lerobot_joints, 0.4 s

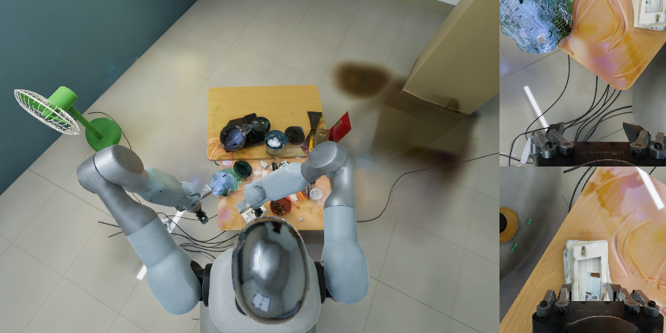R joints 31 84 -106 97 46 -39 -22, 326 5 44, 0 0 -100, 86 52 0, 46. L joints -66 -61 143 -121 -105 20 -7, 296 256 133, -1 0 -100, -82 -57 0, 82. Camera 4 32 1358, 40 -1 -92, -2 -100 0
{"right_j1.pos": 31.3, "right_j2.pos": 83.8, "right_j3.pos": -105.8, "right_j4.pos": 96.9, "right_j5.pos": 45.9, "right_j6.pos": -38.7, "right_j7.pos": -22.5, "right_grip.pos": 44, "left_j1.pos": -65.7, "left_j2.pos": -61.3, "left_j3.pos": 143.3, "left_j4.pos": -121.3, "left_j5.pos": -105.5, "left_j6.pos": 19.7, "left_j7.pos": -6.9, "left_grip.pos": 79}

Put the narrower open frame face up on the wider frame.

{"right_j1.pos": 31.3, "right_j2.pos": 84.3, "right_j3.pos": -105.8, "right_j4.pos": 96.9, "right_j5.pos": 46.0, "right_j6.pos": -39.6, "right_j7.pos": -22.4, "right_grip.pos": 59, "left_j1.pos": -65.7, "left_j2.pos": -61.3, "left_j3.pos": 143.3, "left_j4.pos": -121.3, "left_j5.pos": -105.5, "left_j6.pos": 19.7, "left_j7.pos": -6.9, "left_grip.pos": 80}
